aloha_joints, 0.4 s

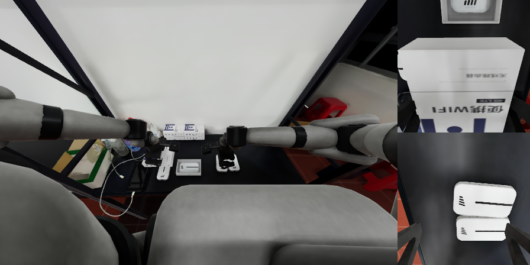R joints -50 40 -79 -127 -7 77 -53, 360 -63 105, -1 -1 -100, 100 1 -1, 89. L joints -83 65 -107 -112 16 30 -35, 366 252 123, 7 -2 -100, -100 0 -7, 86. Torso joints 709. Base. Camera 62 62 609, 70 0 -72, 0 -100 0
[-1.447, 1.130, -1.862, -1.956, 0.283, 0.524, -0.608, 0.95, -0.880, 0.700, -1.380, -2.219, -0.124, 1.340, -0.917, 0.99, 0.709, 0.000, 0.000, 0.000]

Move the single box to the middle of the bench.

[-1.370, 0.999, -1.810, -2.104, 0.423, 0.755, -0.381, 0.89, -0.906, 1.002, -1.369, -2.294, -0.120, 1.122, -0.917, 1.00, 0.709, 0.000, 0.000, 0.000]
